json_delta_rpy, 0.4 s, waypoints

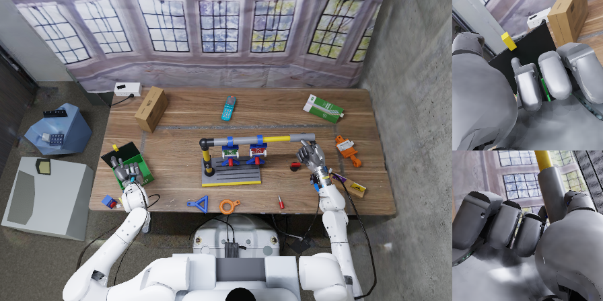R 509 -252 332, 35 72 59, -84 -3 54, 27, tips -52 -142 238, -50 -181 238, -21 -141 139, -5 -146 136, 10 -155 126. L 468 515 249, 90 39 20, 27 -13 -95, 49, tips -50 135 230, -51 195 230, -19 148 133, 3 148 132, 18 157 122. Camera -38 34 1387, 43 1 -90, -1 -100 -2

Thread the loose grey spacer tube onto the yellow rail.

{"right": {"position": {"x": -2.4, "y": 48.2, "z": 0.4}, "rotation": {"roll": 0.1, "pitch": -0.1, "yaw": 0.1}, "grip": 0.00, "thumb": {"thumb_x": 0.0, "thumb_y": 0.1, "thumb_z": 0.0}}, "left": {"grip": 0.49, "index": {"index_x": -0.1, "index_y": 0.4, "index_z": 0.0}}}
